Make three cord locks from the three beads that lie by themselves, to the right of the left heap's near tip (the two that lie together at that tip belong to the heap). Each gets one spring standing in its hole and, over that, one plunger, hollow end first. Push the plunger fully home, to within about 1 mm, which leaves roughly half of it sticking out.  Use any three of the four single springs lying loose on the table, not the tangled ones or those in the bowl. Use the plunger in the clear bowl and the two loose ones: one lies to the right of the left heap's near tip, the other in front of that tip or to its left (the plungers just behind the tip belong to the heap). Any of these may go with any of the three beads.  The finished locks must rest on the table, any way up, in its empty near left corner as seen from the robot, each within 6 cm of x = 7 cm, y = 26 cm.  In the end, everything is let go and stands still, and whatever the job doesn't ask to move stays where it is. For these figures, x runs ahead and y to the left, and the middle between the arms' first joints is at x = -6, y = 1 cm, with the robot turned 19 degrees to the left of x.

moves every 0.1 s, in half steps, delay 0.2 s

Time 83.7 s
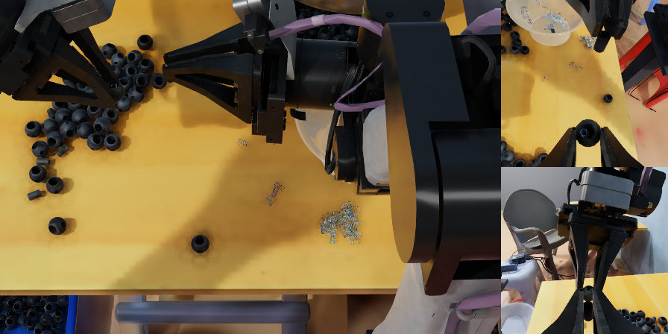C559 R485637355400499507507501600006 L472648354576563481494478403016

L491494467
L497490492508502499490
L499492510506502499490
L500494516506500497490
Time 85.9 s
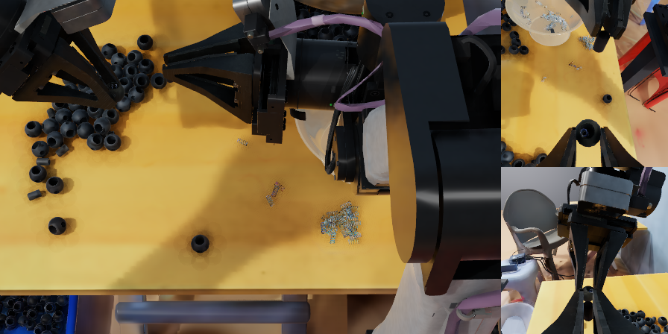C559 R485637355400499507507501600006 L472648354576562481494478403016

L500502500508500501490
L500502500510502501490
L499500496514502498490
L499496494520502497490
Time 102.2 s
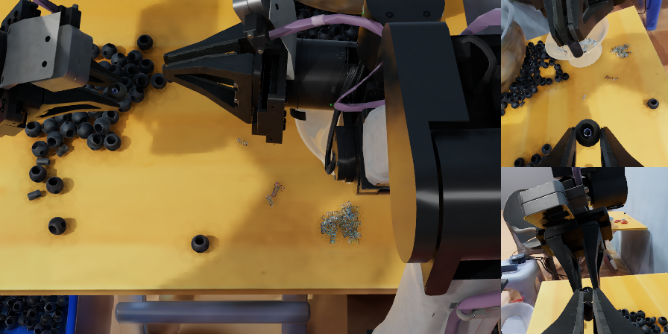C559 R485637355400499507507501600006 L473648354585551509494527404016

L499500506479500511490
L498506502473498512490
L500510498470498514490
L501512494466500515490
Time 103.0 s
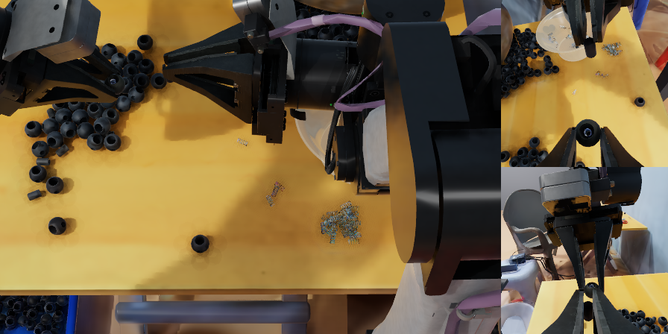C559 R485637355400499507507501600006 L472647356582558501493511401016

L501508494485500508490
L502508498489500506490
L502508500491500505490
L500508500493500505490
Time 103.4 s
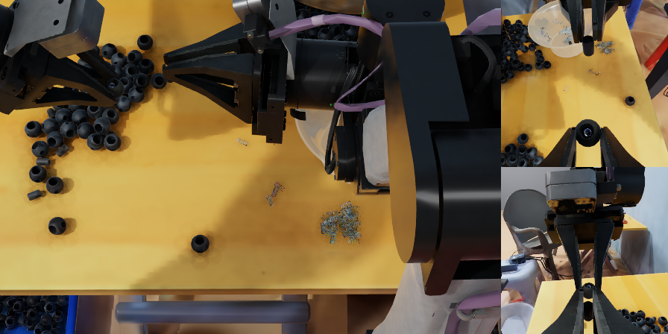C559 R485637355400499507507501600006 L472647355580560497493504400016

L500506500494500503490
hold
hold
hold
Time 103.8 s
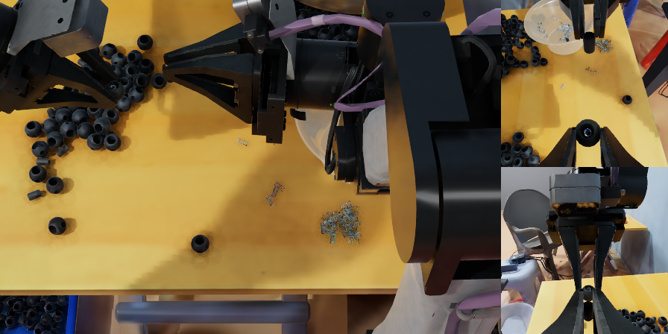C559 R485637355400499507507501600006 L472648355579561495493500400016

hold
R484504502
R474506502
R468508505
R469508508
R473506512
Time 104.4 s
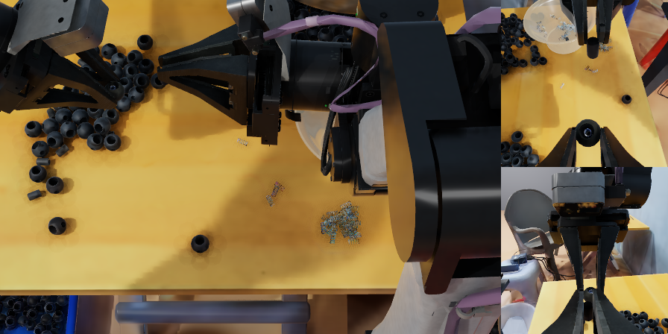C559 R483637354400499506506502600006 L472648355579561494493500400016

R478504513504506499495
R480502513504506499495
R480502513504506499495
R480502513
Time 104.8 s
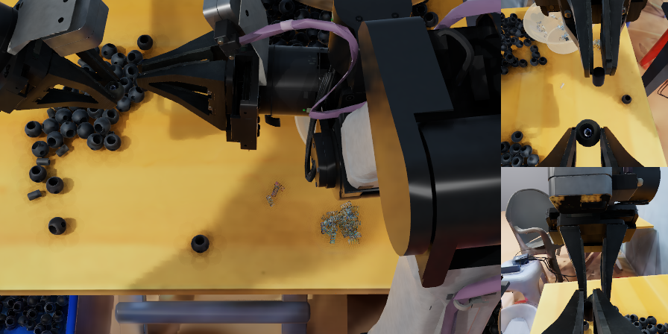C559 R479639354400499506506503600006 L472648355579561494493500400016

R484502514
R490500514
R494498513
R495498511
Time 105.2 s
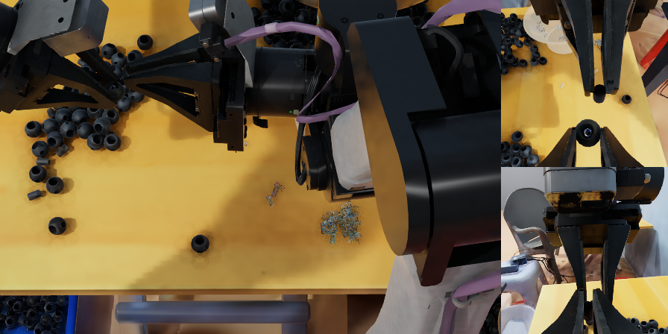C559 R477639354400500506506503600006 L472648355579561494493500400016

R495498509
R495498509
R495498507
R497500505
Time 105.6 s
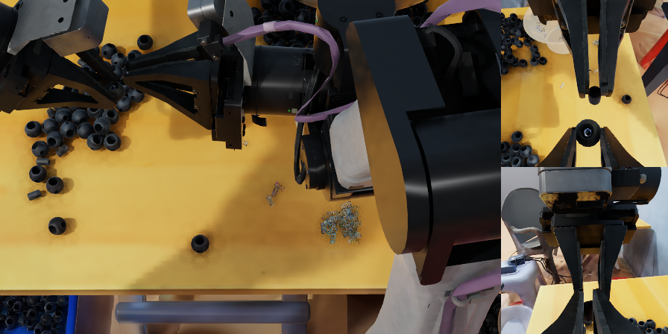C559 R476639355400500507507503600006 L472648355579561494493500400016

hold
hold
hold
hold
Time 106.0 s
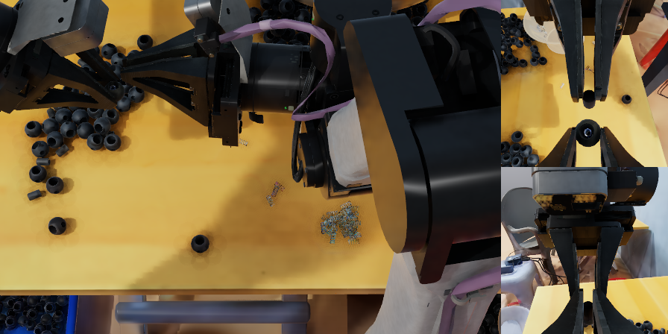C559 R476639356400500508508502600006 L472648355579561494493500400016

hold
R494502499
R488504500
R484504500
R488502502
R490500503
R488500504
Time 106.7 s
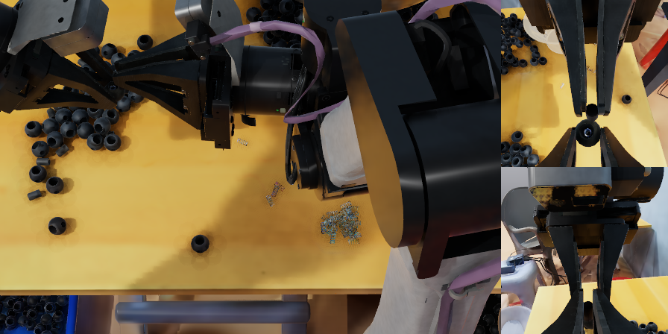C559 R474640355400500507507503600006 L472648355579561494493500400016

R490500503
R492500501
hold
hold
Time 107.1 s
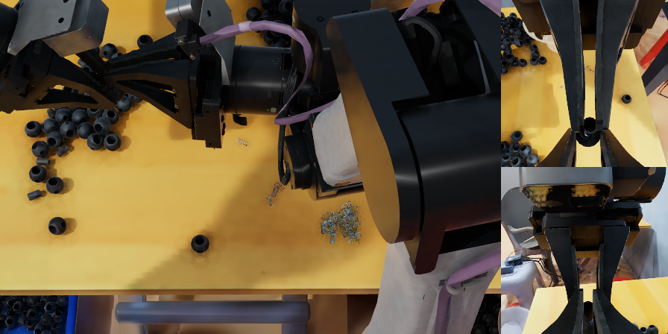C559 R472641356400500508508503600006 L472648355579561494493499400016

R499496496
R499496496
R499498496
hold
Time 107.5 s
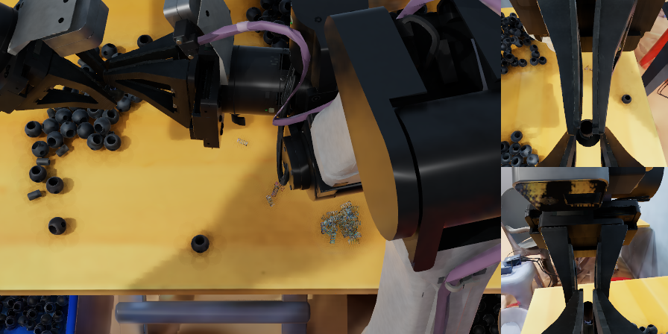C559 R472641356400500509509503600006 L472648355579561494493499400016

hold
hold
R500502498
R501506496
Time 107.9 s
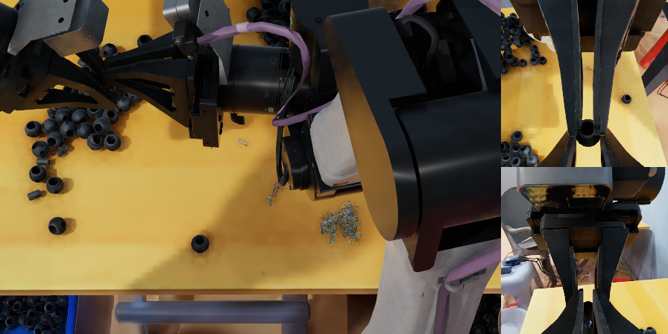C559 R472640356400500508508501600006 L472648355579561494493499400016

R499506496
R500506498
R502506498
R502506498
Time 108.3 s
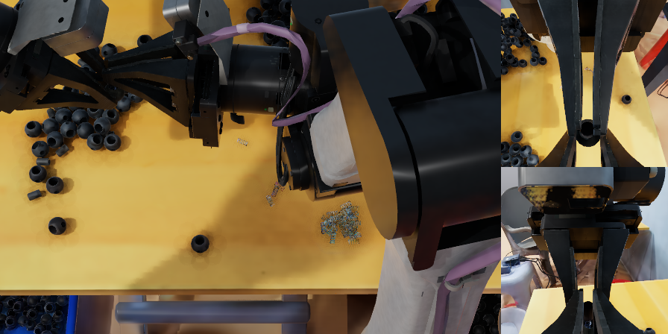C559 R472640356400500508508501600006 L472648355579561494493499400016

R502504498
R502504498
R502504498
R502504498
R502504498
R502504498
hold
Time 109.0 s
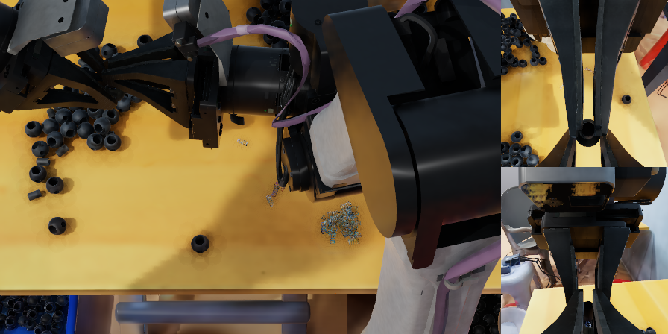C559 R472641356400500508508501600006 L472648355579561494493499400016

hold
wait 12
R499502496
R499502496500496500495
R497498496
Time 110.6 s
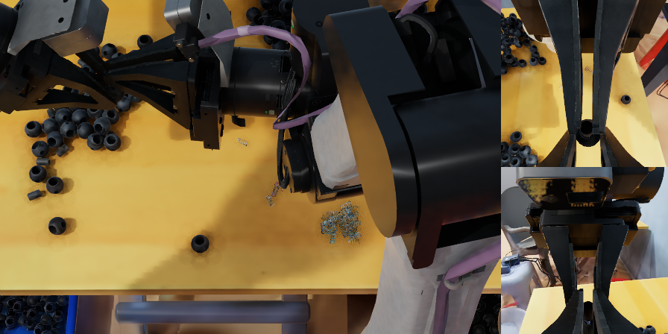C559 R472641356400500509509502600006 L472648354579561494493499400016

R497498496
R497496496
R498496498
R498496498
R498496498
R498496498
R500496498
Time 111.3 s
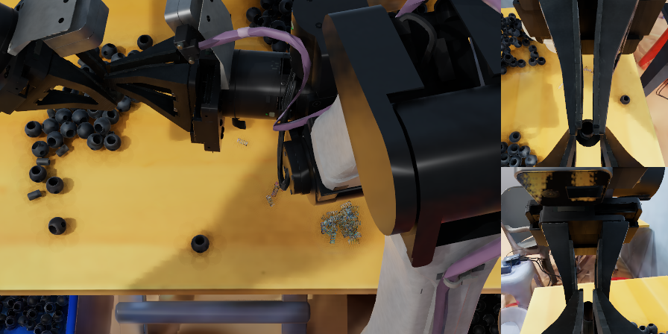C559 R472642356400500509509502600006 L472648354579561494493499400016

R500496498
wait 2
R504496497
R508496497
R508496497
R506496497
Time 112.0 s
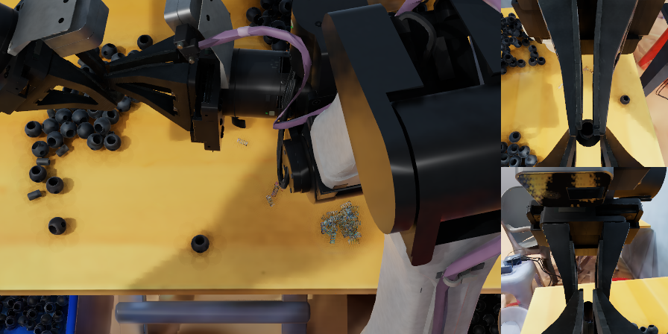C559 R472641356400500508508502600006 L472648354579561494493499400016

R504496499
R504496499
R504496499
R504496499
R502496500
R502496500
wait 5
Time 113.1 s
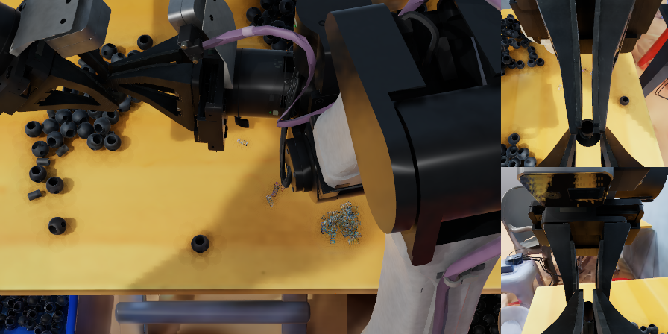C559 R473641355400500507507502600006 L473648354579561493493499400016

hold
R500498498500498500495
hold
hold
hold
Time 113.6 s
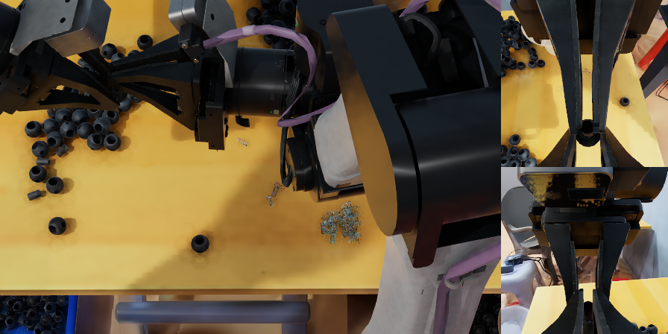C559 R473641355400500507507502600006 L473648354579561493493499400016

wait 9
R498498498
R498498498502496500495
hold
hold
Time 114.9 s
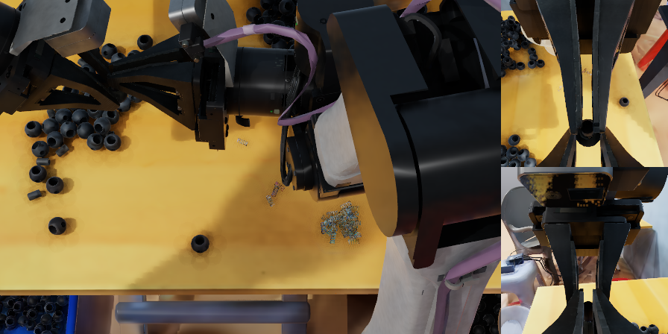C559 R473641355400500507507502600006 L473648354579561493493499400016

hold
hold
hold
R498496498500496500495
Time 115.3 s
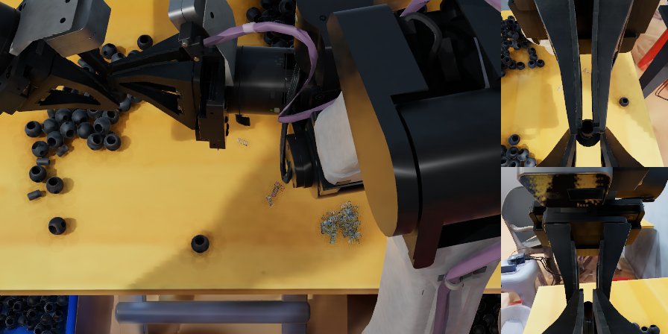C559 R473641355400500506506502600006 L473648354579561493493499400016

R496496499
R498496498
hold
R499502508 L505496491493500497490
R499504520498512500495 L508496483490500497490
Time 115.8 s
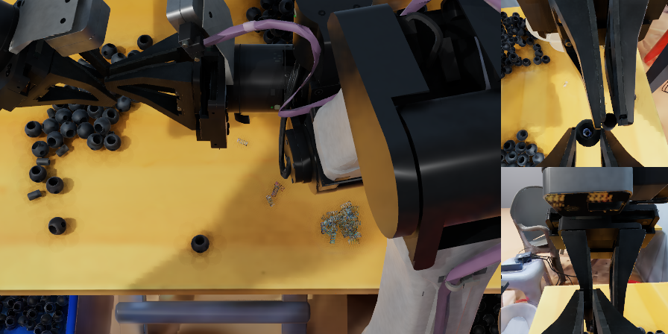C559 R472640353400500500500501600006 L472649356578563496493503400016

R499504522498512500495 L508496483490500497490
R499504520500512500495 L508496483490500497490
R501504520498510500495 L506496487492500497490
R500506516498508500495 L505496489493500497490
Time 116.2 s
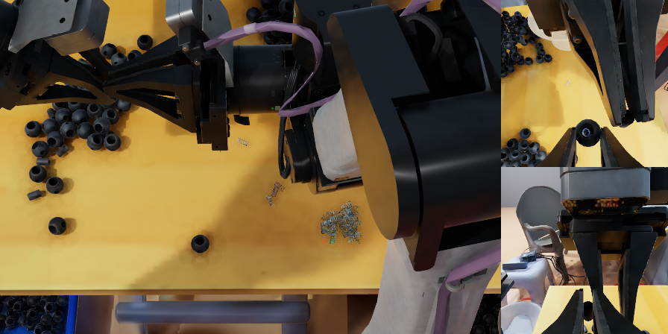C559 R472640353400500498498501600006 L472649356578563496493503400016

R499506510 L505496493
R501504508 L504496497
L504496499
L504498499
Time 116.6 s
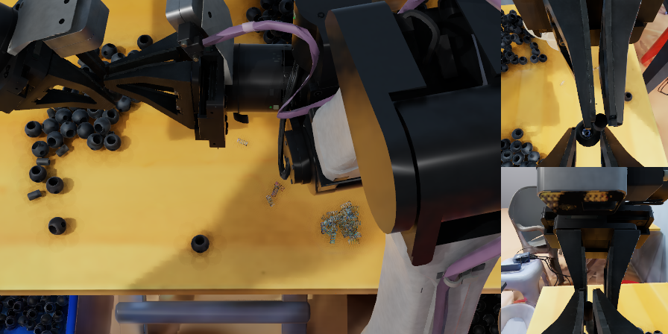C559 R472640354400500502502501600006 L472649355578563495493500400016

hold
hold
R504502501
R510502503
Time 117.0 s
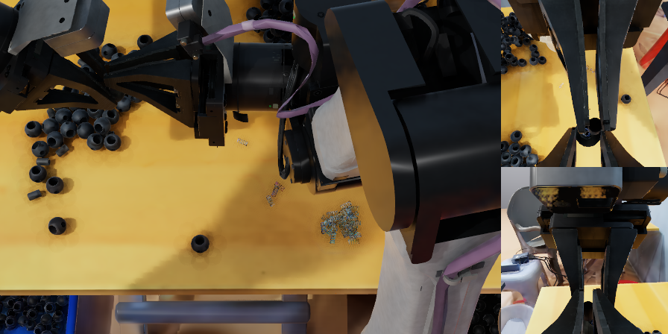C559 R472640355400499503503501600006 L472648354578562494493499400016

R508502501
R506502499
R504504497
R502502498
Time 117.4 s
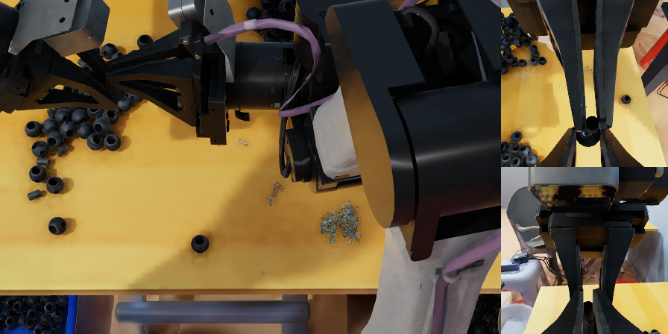C559 R473640355400499503503501600006 L472648354579562494493499400016

R502502498
R503502495
R502502498
R501502496
R499502496
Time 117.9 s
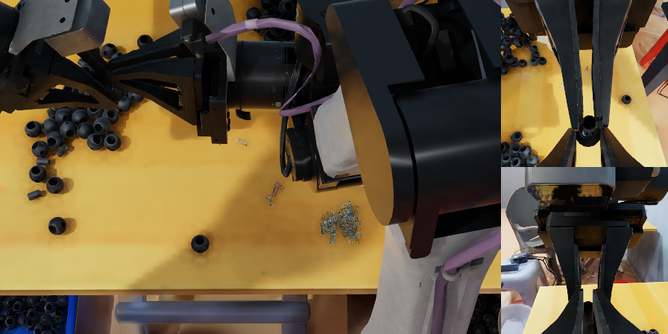C559 R473640356400499503503501600006 L472648355579562494493499400016

hold
hold
hold
R502504502498506500495
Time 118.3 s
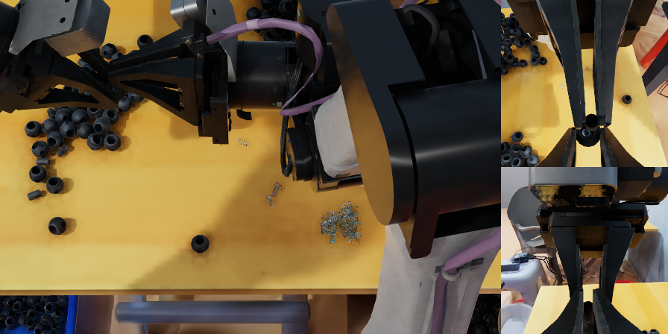C559 R473640355400499502502501600006 L472648355579562494493500400016

R505504503498512500495
R505504503498512500495
R504504501500510500495
R502500502500508500495
R500500502500506500495
R500500500500506500495
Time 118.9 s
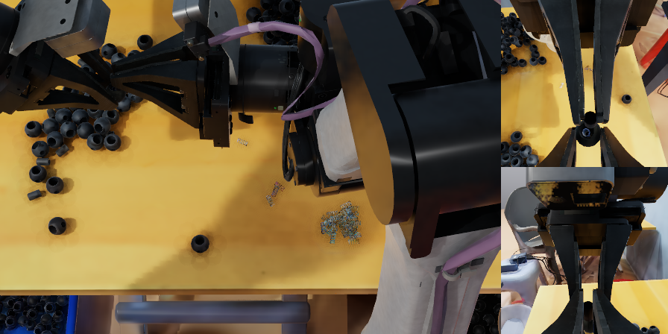C559 R473641355400499504504502600006 L472649355579562494493500400016

R496500503500506500495
R490498503
R492496503
R492496501
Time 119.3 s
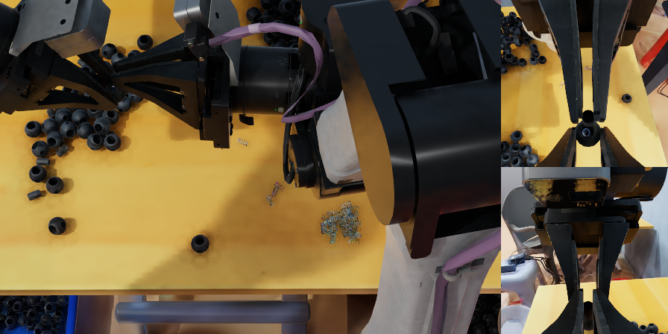C559 R474641356400500506506502600006 L472649355578562494493500400016

R494496499
R494496499
R494496499
R494496499
R494498499
R496500499
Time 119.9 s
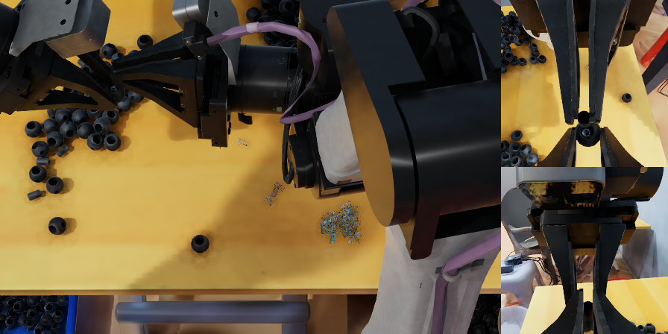C559 R473641356400499507507502600006 L472649355578562494493500400016

hold
hold
hold
hold
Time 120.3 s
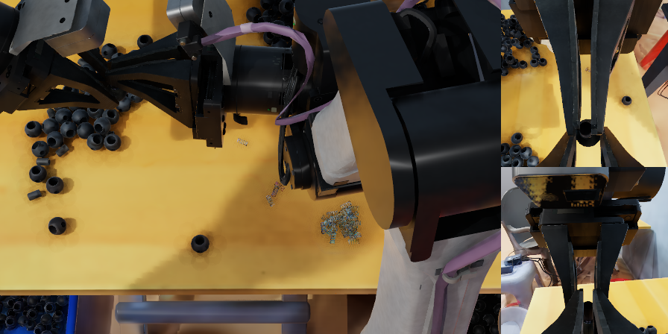C559 R472641356400500507507502600006 L472648354579561495493500400016

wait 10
R499498496500498500495
R499498494500496500495
R499498496
R499498496
R500498498
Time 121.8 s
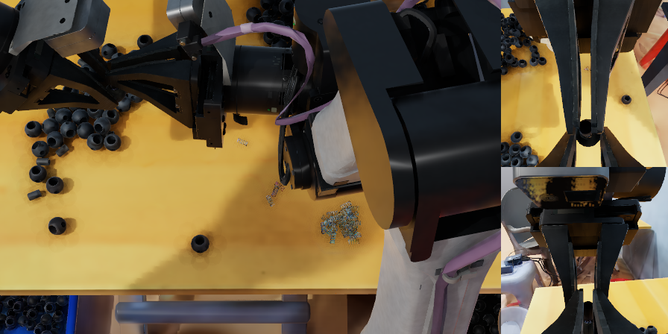C559 R472641356400500507507502600006 L472648354579562494493499400016

hold
hold
hold
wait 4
R500496498
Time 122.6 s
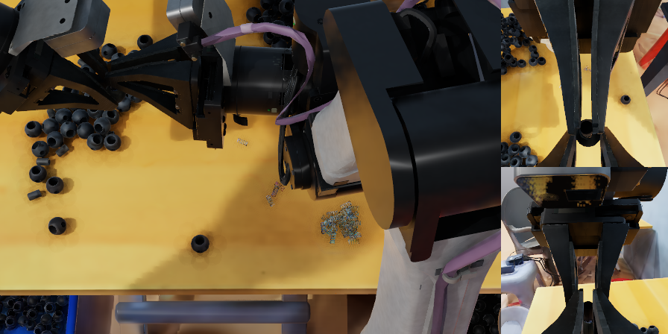C559 R472641356400500507507502600006 L472648354579562494493499400016

hold
hold
hold
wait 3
R501502504
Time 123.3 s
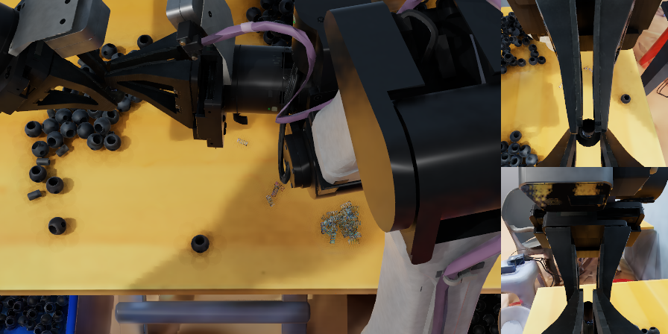C559 R472641355400499505505502600006 L472649354578562494493499400016

R499502506
R499502506
R501502506
R501502506
R501502504
R499502504
R501502504
hold
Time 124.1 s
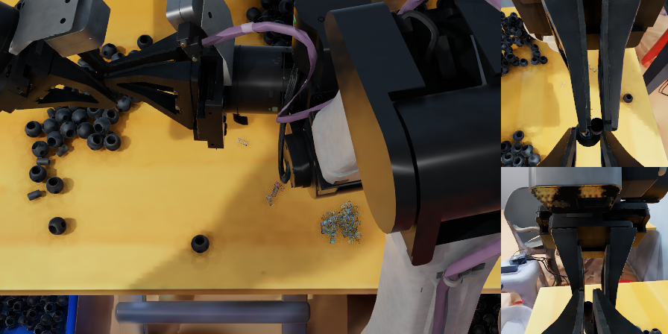C559 R472640355400499505505502600006 L472649355578562495493500400016

hold
R498504502500498500495
R497506505
R497506505
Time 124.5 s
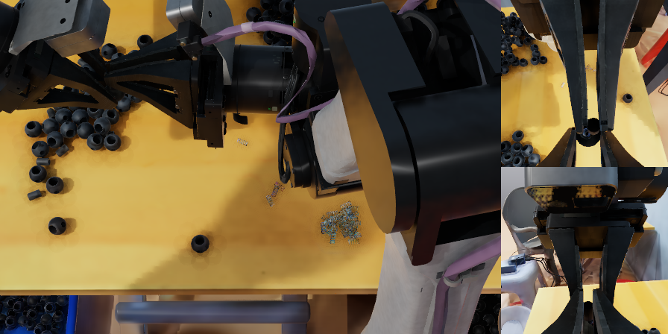C559 R472640355400499505505502600006 L472649355578562495493500400016

R498506502
hold
hold
hold
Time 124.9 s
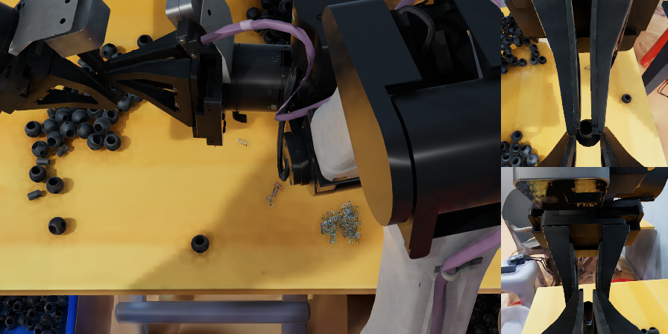C559 R472641356400500505505502600006 L472648354578562494493500400016

R500502498502496500495
hold
hold
hold
hold
